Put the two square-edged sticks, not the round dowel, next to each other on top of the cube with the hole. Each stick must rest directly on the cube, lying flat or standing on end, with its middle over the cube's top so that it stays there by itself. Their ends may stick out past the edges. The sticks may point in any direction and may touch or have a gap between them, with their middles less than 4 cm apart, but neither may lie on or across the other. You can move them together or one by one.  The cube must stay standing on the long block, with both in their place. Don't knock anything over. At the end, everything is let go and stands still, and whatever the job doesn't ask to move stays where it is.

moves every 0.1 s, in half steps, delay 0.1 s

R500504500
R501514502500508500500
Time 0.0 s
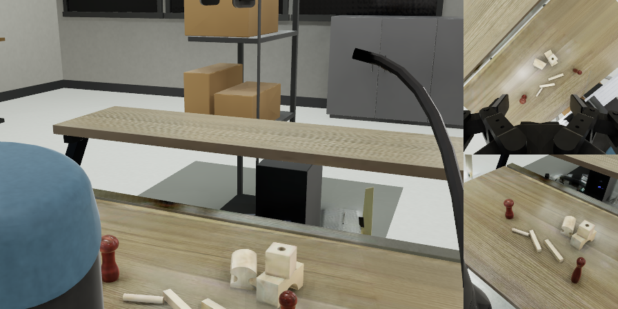C517 R499504398502600503542501409085

R503532503500516500500
R505552505499526502500
R505568505499532502500
R503582505499540502500
R499594502499546502500
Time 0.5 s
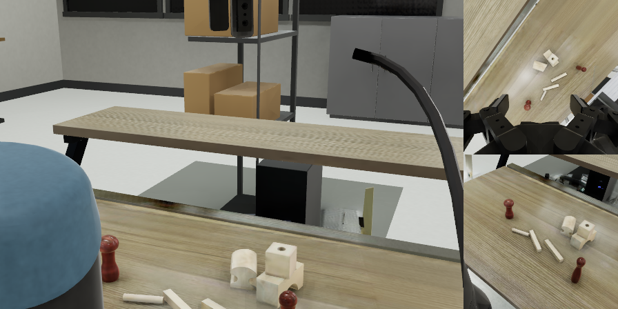C517 R500513399503600503526502403085

R497604497499550504500
R493608494499554504500
R486614490499556504500
R481616487499558504500
R476616481499560504500
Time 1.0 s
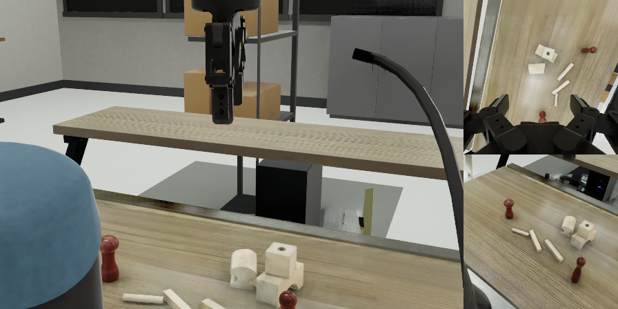C517 R499536398502600502485502401085

R471612476499560502500
R466608472499558502500
R463600468497556503500
R462592465497554503500
R462584465497550503500
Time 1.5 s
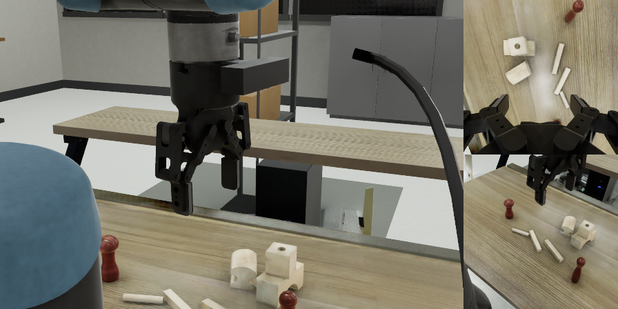C517 R493560393501600501442501419085

R464572466499544502500
R465562468498538501500
R470548473498530501500
R475536479498522501500
R484522483500514500500
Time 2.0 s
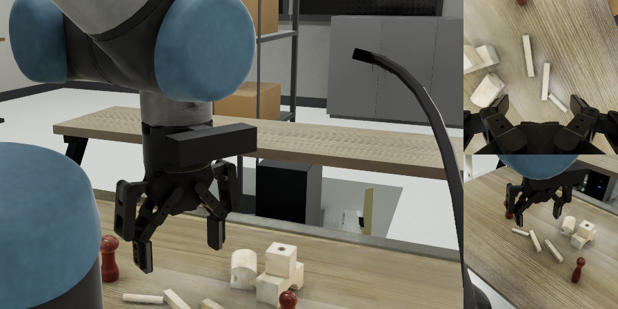C517 R486574387500600500420500440085

R490512489500506500500
R497506495
R499504498
R497502497
R497502497
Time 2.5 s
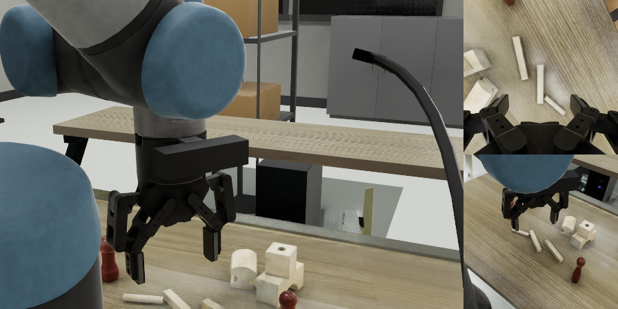C517 R484576386500600500417500444085

R497502497
hold
hold
hold
R501508498500500500460
R503512497500500500460
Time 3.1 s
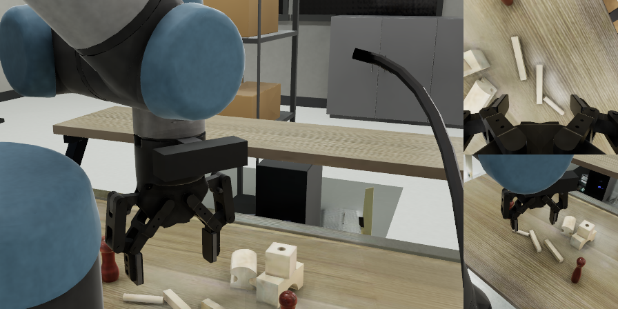C517 R484576385500600500417500444085

R503520497500500500460
R502524499500500500460
R500528500500500500474
R500526500500500500484
R501520498
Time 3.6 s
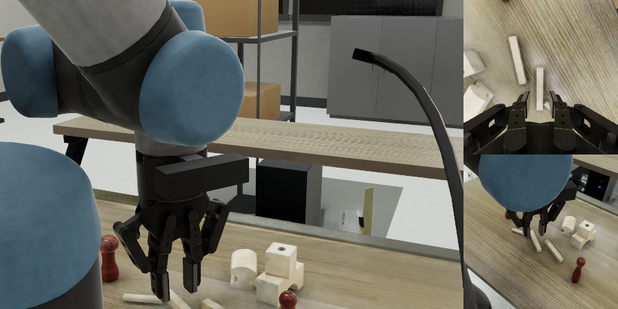C517 R485581385500600500417500444027

R501516498
R500510500
R500508500
R500502500500500500474
R500500500500500500474
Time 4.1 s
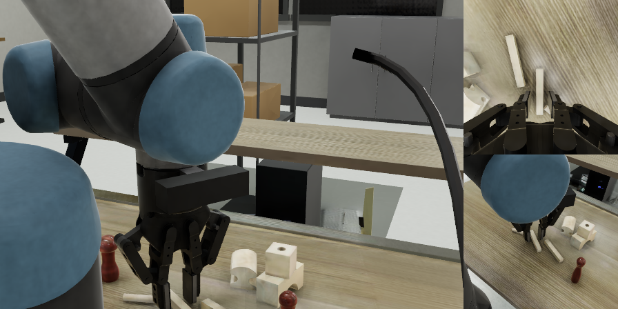C517 R485583385500600500417500444025

R500496500500500500476
R500494500500500500490
R500490500500500500491
R501488502500500500491
R503478503
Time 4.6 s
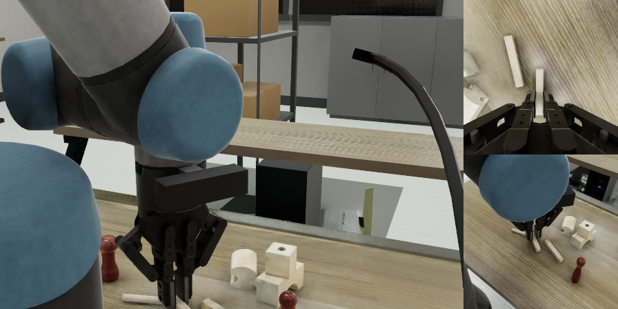C517 R484583384500600500417500444010

R503470503
R503464503
R501464502
R501464502
R501464502
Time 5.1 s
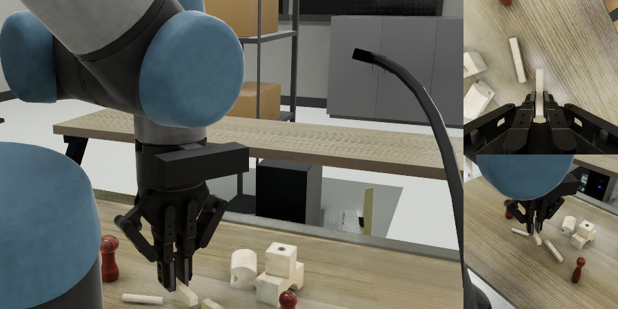C517 R484576385500600500417500444010

R503468503
R503480503
R501490502
hold
hold
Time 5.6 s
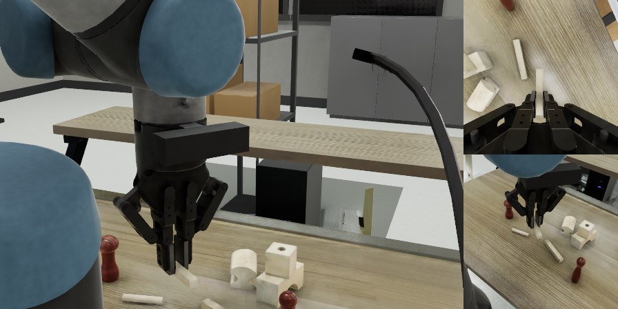C517 R484572385500600500417500444010

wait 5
R506498502500496500491
R517494507500490500491
R536488514500480500491
R553484520500472500491
R566480524500464500491
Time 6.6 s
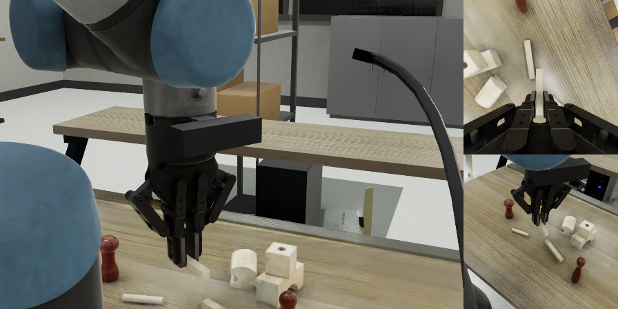C517 R488570387500600500422500437010

R576480526500458500491
R582480526499456502491
R583482522499456502491
R578484516499460502491
R569488514500464500491
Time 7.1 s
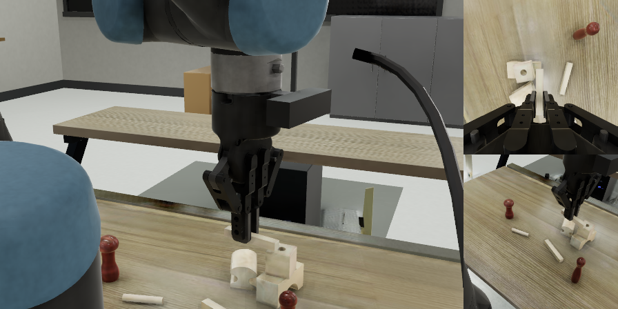C517 R506565392500600500447500415010

R555492510500474500491
R536496505500484500491
R518500501500494500491
R506502500
hold
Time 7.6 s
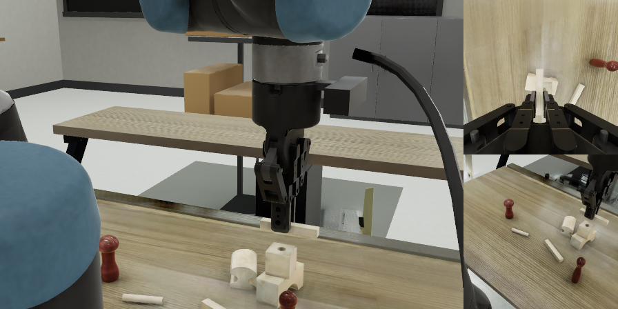C517 R515563394500600500461500408010

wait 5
R499506498
R499512498
R499516498
R498518499
R498516499
R498516499
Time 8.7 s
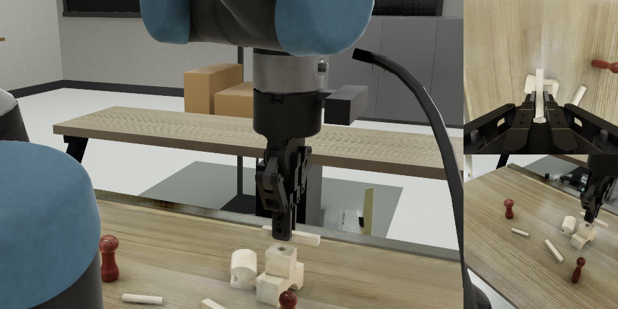C517 R515566394500600500461500408010

R498512499
R496508499
R496504499499500502517
R496502499499500502517
R498502499500498500517
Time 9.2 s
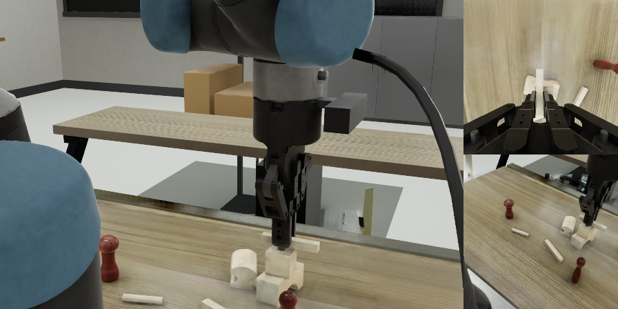C517 R515568394500600500461500408015

R498502499500498500507
hold
hold
hold
hold
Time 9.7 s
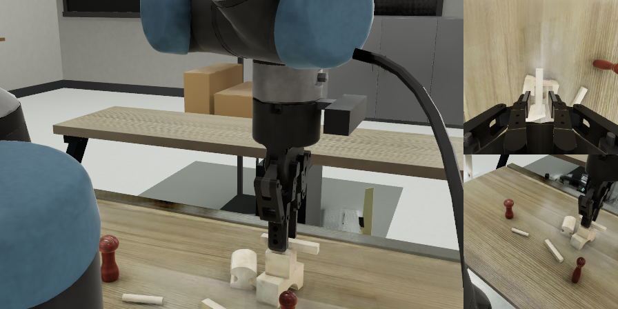C517 R515568393500600500461500408026

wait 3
R500492500
R500486500
R502476501
R501472502
R501466502
R501464502
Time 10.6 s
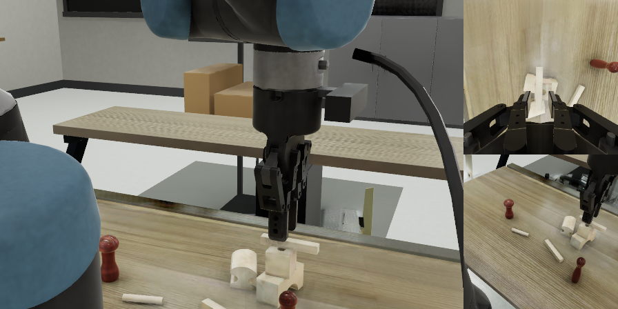C517 R515564394499600500461500408026

R502464501
R502464501
R502476501
R502488501
hold
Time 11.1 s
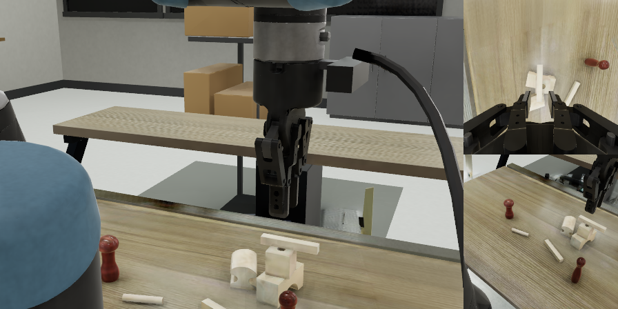C517 R515558394499600500461500408026

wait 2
R490504497500506500500
R464520488500518500500
R429542477500536500500
R405558467501546498500
R399562461500550500500
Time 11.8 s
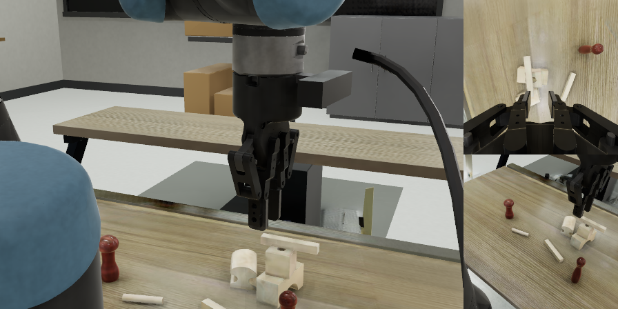C517 R510561392499600500452500412026

R411556462500544500500
R439538472500532500500
R471518486500514500500
R491504496
hold
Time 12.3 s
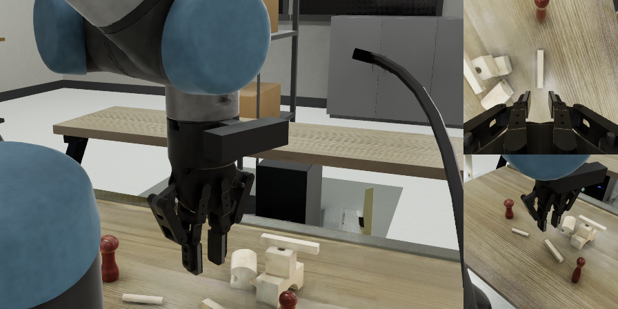C517 R493571385500600500429500430026

hold
hold
R498508499
R498514499
R498524499
R500528500
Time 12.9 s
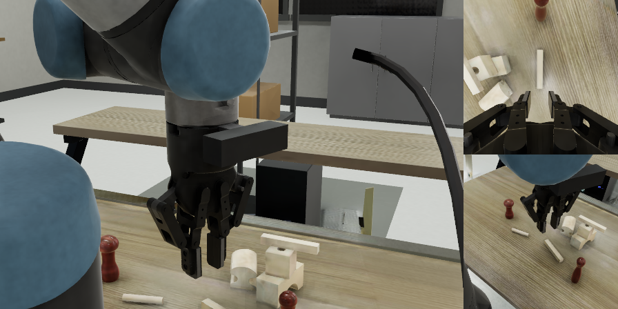C517 R493572385500600500429500430026

R498534499
R498534499
R499528498
R499526498
R499524498
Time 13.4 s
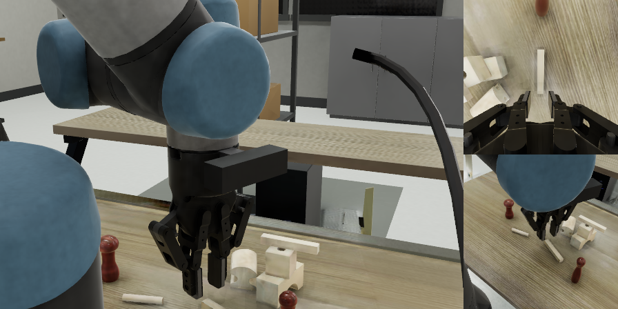C517 R493579385500600500429500430026

R498520499
R498514499
R498512499
R499512498
R499508498
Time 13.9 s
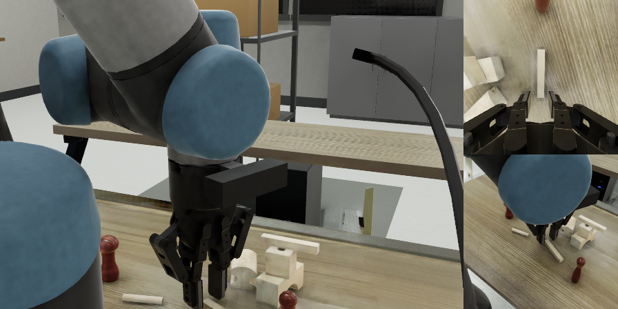C517 R493583385500600500429500430026

R497504497500500500474
R498502499500500500474
R498498499500500500476
R498496499500500500490
R498492499500500500490
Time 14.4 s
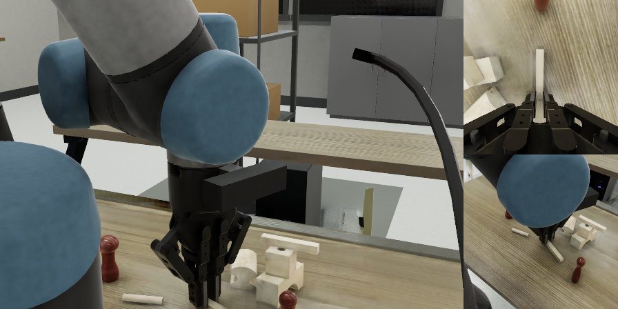C517 R493583385500600500429500430010

R500490500500500500490
R500480500
R500472500
R502466501
R502466501
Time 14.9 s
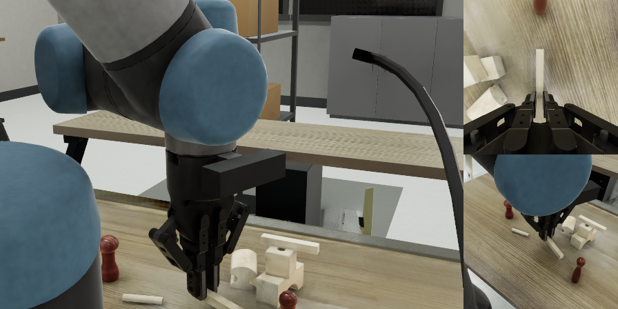C517 R492579385500600500429500430010

R502470501
R502482501
R502492501
hold
hold
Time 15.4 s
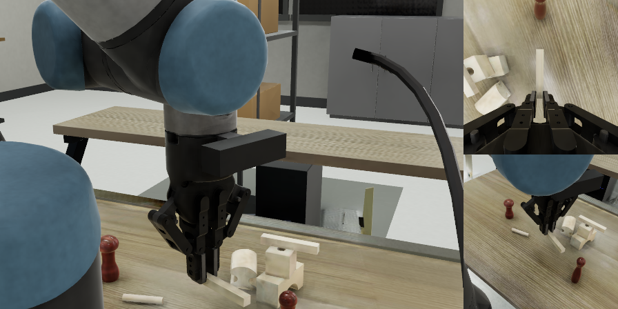C517 R492575385500600500429500430010

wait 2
R509494506500494500490
R525476521500478500490
R548454539500458500490
R560442549498446499491
R556444548498446499491
R537460532500460500491
